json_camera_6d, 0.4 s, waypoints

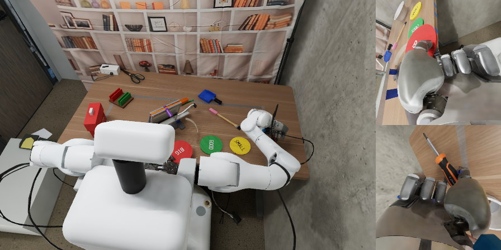R 484 91 1245, 10 88 47, -97 19 -15, 34, tips -65 -144 231, -62 -189 232, -31 -148 132, -10 -150 128, 9 -157 121. L -71 190 1196, 99 -5 12, -6 67 74, 4, tips -52 163 212, -54 177 214, -28 156 122, -8 158 118, 12 163 109. Camera 1106, 0 -61 -79
{"right": {"position": [0.484, 0.091, 1.245], "rotation": [0.220, 0.441, -0.870, -0.970, 0.192, -0.148], "gripper": 0.034, "thumb": [-0.065, -0.144, 0.231], "index": [-0.062, -0.189, 0.232], "middle": [-0.031, -0.148, 0.132], "ring": [-0.010, -0.150, 0.128], "little": [0.009, -0.157, 0.121]}, "left": {"position": [-0.071, 0.190, 1.196], "rotation": [0.116, 0.738, -0.665, -0.059, 0.673, 0.737], "gripper": 0.004, "thumb": [-0.052, 0.163, 0.212], "index": [-0.054, 0.177, 0.214], "middle": [-0.028, 0.156, 0.122], "ring": [-0.008, 0.158, 0.118], "little": [0.012, 0.163, 0.109]}}

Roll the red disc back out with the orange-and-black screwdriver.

{"right": {"position": [0.479, 0.082, 1.241], "rotation": [0.263, 0.398, -0.879, -0.955, 0.234, -0.180], "gripper": 0.000, "thumb": [-0.065, -0.144, 0.231], "index": [-0.062, -0.189, 0.232], "middle": [-0.031, -0.148, 0.132], "ring": [-0.010, -0.150, 0.128], "little": [0.009, -0.157, 0.121]}, "left": {"position": [-0.072, 0.191, 1.192], "rotation": [0.122, 0.773, -0.623, -0.025, 0.630, 0.776], "gripper": 0.000, "thumb": [-0.052, 0.163, 0.212], "index": [-0.054, 0.177, 0.214], "middle": [-0.028, 0.156, 0.122], "ring": [-0.008, 0.158, 0.118], "little": [0.012, 0.163, 0.109]}}
